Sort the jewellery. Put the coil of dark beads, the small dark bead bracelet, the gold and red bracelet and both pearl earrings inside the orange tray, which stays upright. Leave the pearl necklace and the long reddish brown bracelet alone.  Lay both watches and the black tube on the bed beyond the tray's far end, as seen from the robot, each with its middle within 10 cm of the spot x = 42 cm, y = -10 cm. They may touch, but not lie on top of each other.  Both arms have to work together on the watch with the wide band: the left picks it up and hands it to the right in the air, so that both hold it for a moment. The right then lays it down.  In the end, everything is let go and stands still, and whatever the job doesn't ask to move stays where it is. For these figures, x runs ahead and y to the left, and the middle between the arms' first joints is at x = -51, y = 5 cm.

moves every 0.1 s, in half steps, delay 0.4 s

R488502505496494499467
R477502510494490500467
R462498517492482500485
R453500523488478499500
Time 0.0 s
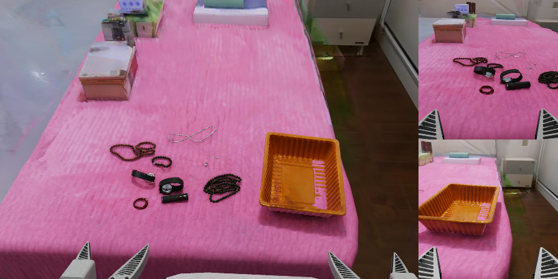C544 R572671343506538592600499494119e544617185 L445672352508539592600498493119e449617190

R441498528484474498500
R434496532484470498500
R456492526492480498500
R458490528493482496500
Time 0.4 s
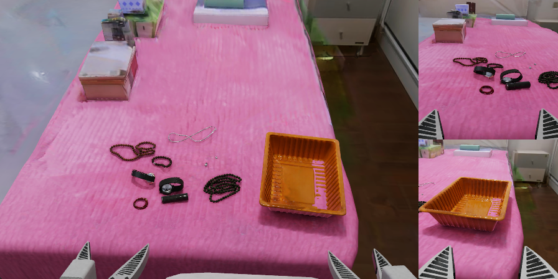C544 R568672344499543590600499501084e547620186 L445672352508539592600498493119e449617190

R441498528485474496500
R455492530489478495500e567594633
R460486535494482492500
R448496534496478493500
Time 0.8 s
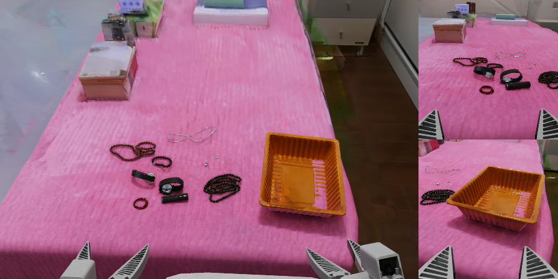C544 R556674349484554583598499520084e560640199 L445672352508539592600498493119e449617190

R471498525490488491500e658498638
R486498523488492491500e659478645
R469498525482488489500e648470679
R452498535481484487500e656446710
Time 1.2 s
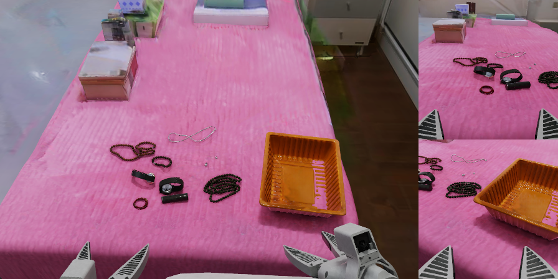C544 R543674353471561574593500536084e574655222 L445672352508539592600498493119e449617190

R444498539477482484500e655420724
R451502547478484480500e635402729
R465506555481490477500e620374723
R484500568487498478500e594360694
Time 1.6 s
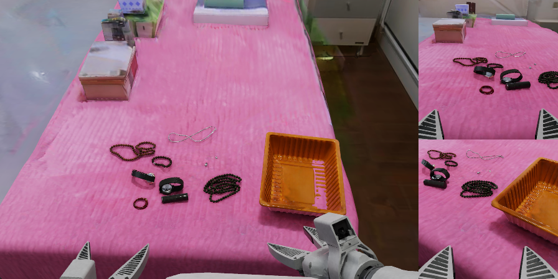C544 R535675356466564569590501544084e591654240 L445672352508539592600498493119e449617190

R481490574494504482500e565356672
R470482577499506487500e541350661
R461478577501508490500e519344658
R452476581502512492500e497326662
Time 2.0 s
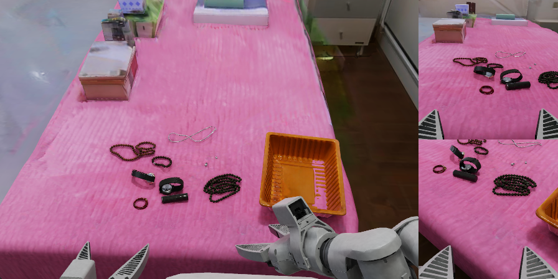C544 R518678358461574555583503555084e609643271 L445672352508539592600498493119e449617190

R445474585504516493500e475306669
R440474586506516491500e450306667
R441476590508522492500e422296664
R442476595513524491500e394302652
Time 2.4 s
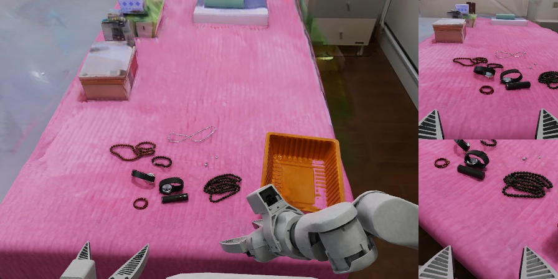C544 R509680362464579550583503556084e615624295 L445672352508539592600498493119e449617190

R445472593515524491500e379330624
R433462584517522496500e366368593
R422476554514520502500
R434490532510516503500
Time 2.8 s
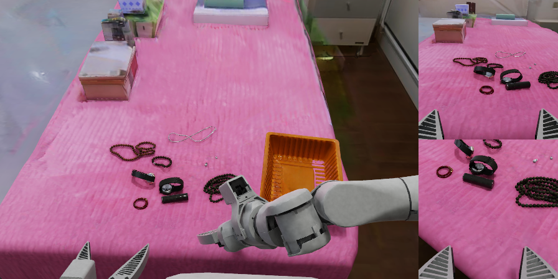C544 R497682367468581549587504549084e607603317 L445672352508539592600498493119e449617190

R446498525508514502500
R454502525508516502500e398468517
R459502522508514500500e406474511
R469496515506506500500
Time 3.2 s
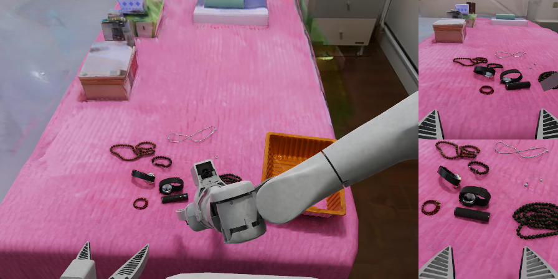C544 R485679381479578559594500534084e583580335 L445672352508539592600498493119e449617190

R479502511504506501500
R484506514504510501500e452488500
R483508510502508501500e447482497
R482500512504504501500
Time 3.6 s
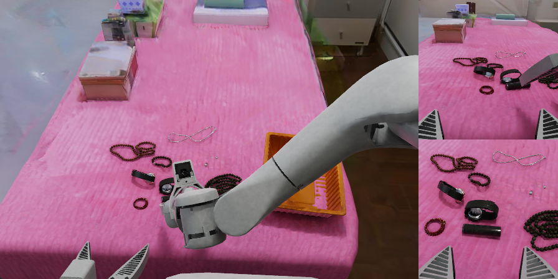C544 R476679385484575564597500524084e565575338 L445672352508539592600498493119e449617190

R489500512504504501500
R496506509502506499500e464484495
R500510506502506499500e461476492
R493498511
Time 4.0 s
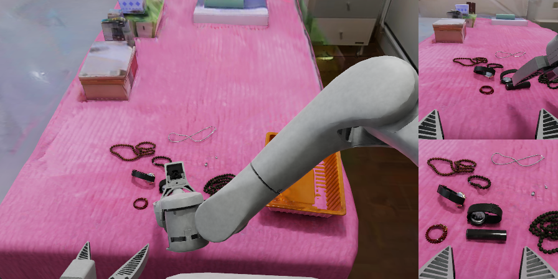C544 R473681387488574566598500519084e556574338 L445672352508539592600498493119e449617190

R497502512504504501500
R499504510
R501506502e486492496
R504504501e488488497
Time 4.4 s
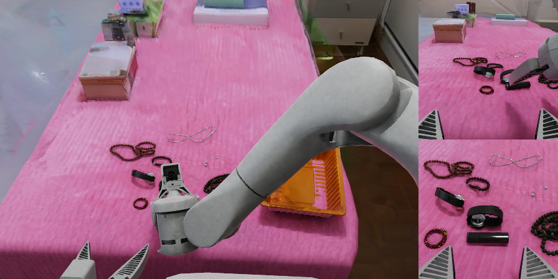C544 R472682388490573568599500515084e551572338 L445672352508539592600498493119e449617190

R499496504
R501496502
R501498502
hold
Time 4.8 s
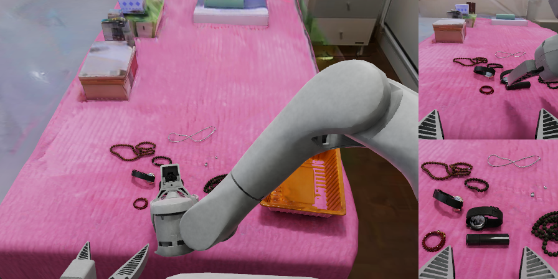C544 R472683390491572569599500513084e548572337 L445672352508539592600498493119e449617190

hold
R501504504
R502508509
R501512513
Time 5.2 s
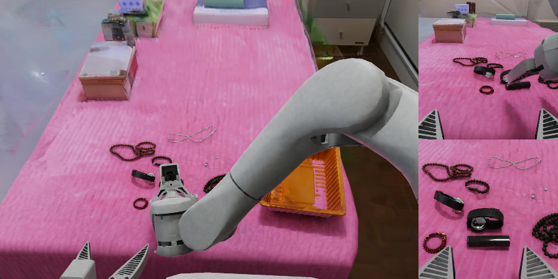C544 R471682390491572569599500514084e548571337 L445672352508539592600498493119e449617190

R499518512
R496522514
R496524515
R496522515
R496520515
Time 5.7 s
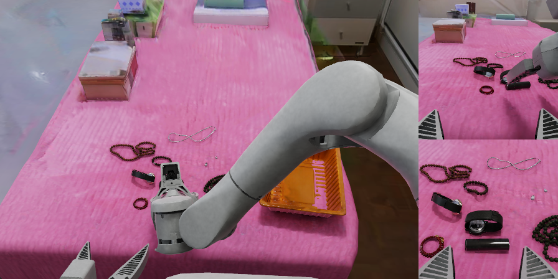C544 R472684392491571569599500513084e548572337 L445672352508539592600498493119e449617190

R496520514
R496518514
R495516511
R496514509
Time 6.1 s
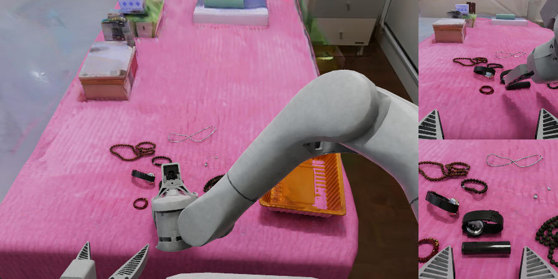C544 R471688395491572569599500513084e547576338 L445672352508539592600498493119e449617190

R497510503
R499508504
R498510506
R498508506
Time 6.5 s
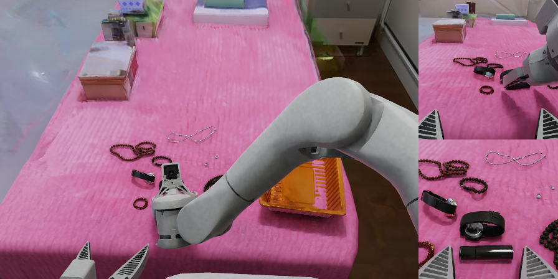C544 R471691398491572569599500513084e547578338 L445672352508539592600498493119e449617190

R497508503
R497508503e506516502
R497506503e506514502
R499506502
